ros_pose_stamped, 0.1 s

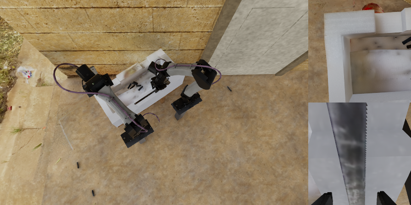R 174 -52 518, -3 37 -93, -100 -5 1, 30. L 276 251 759, 47 -1 -88, -2 -100 1, 90. Camera -211 201 1585, 27 -17 -95, -54 -84 0
right_pose: {position: {x: 0.1745, y: -0.0523, z: 0.5184}, orientation: {x: -0.711, y: 0.676, z: 0.142, w: 0.128}}
right_gripper: {position: 0.0304}
left_pose: {position: {x: 0.2756, y: 0.2508, z: 0.7591}, orientation: {x: 0.970, y: -0.008, z: 0.243, w: 0.005}}
left_gripper: {position: 0.0896}

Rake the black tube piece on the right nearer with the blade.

right_pose: {position: {x: 0.1759, y: -0.0540, z: 0.5185}, orientation: {x: -0.710, y: 0.679, z: 0.138, w: 0.128}}
right_gripper: {position: 0.0309}
left_pose: {position: {x: 0.2756, y: 0.2507, z: 0.7592}, orientation: {x: 0.970, y: -0.008, z: 0.243, w: 0.006}}
